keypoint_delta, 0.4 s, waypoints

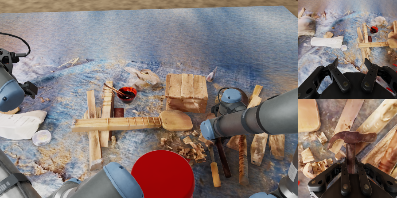R 344 1021 841, 0 100 4, 100 0 5, 27. L -454 619 710, -4 87 48, 100 0 8, 88. Camera 1049, 0 66 75, 100 0 0

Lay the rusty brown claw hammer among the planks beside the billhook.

R500505501526499500473499497
